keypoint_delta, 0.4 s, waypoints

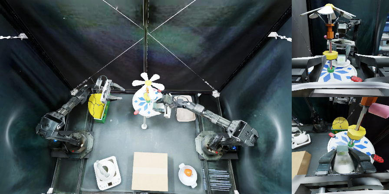R 64 985 406, -90 40 15, 14 -5 99, 35. L -136 897 450, 98 -8 -19, -19 -1 -98, 54. Camera 1250, 1 90 43, 100 -1 0

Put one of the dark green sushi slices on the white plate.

R501510506506501540497504470 L500501500499497494502498503
